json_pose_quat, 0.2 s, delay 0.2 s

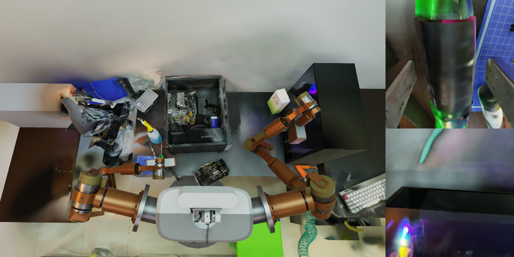R 343 -453 251, -3 1 -100, 100 1 -3, 84. L 199 227 33, 8 10 -99, -11 99 9, 40. Camera -2 42 1373, 31 0 -95, 1 -100 0
{"right": {"position": [0.343, -0.453, 0.251], "rotation": [0.015, -0.703, -0.711, 0.005], "gripper": 0.084}, "left": {"position": [0.199, 0.227, 0.033], "rotation": [0.041, -0.054, 0.997, 0.048], "gripper": 0.040}}

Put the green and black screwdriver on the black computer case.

{"right": {"rotation": [0.014, -0.703, -0.711, 0.005]}, "left": {"position": [0.198, 0.228, 0.023], "rotation": [0.039, -0.055, 0.997, 0.048], "gripper": 0.037}}
